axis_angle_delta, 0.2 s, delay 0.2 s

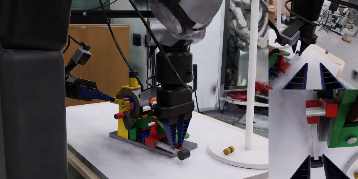R 278 -136 46, 0 4 -100, 96 27 1, 25. L 146 -23 156, 54 -84 -10, -79 -54 29, 25. Camera -261 -909 385, 47 86 -21, 88 -48 0

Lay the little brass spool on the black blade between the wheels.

right position: 0.0 -0.5 1.4; rotation: -0.01 -0.34 -0.94 2.7; gripper: 2.6
left position: 0.3 0.2 2.4; rotation: -0.93 -0.33 0.13 3.2; gripper: 2.6
